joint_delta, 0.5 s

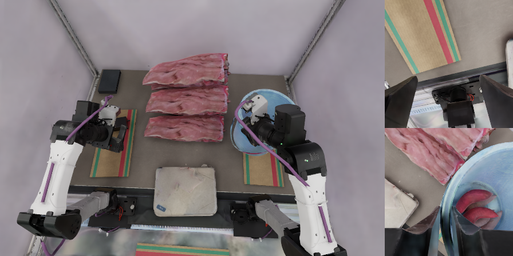R joints 14 57 87 -65 -16 -20, 227 -212 344, 68 48 -56, 63 -77 11, 16. L joints -3 64 73 -75 4 10, 204 288 214, 39 -10 -91, -25 -97 0, 91. Camera -110 -48 968, 47 2 -88, 4 -100 0

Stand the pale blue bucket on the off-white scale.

R964414427571722642484 L500501503507501503501
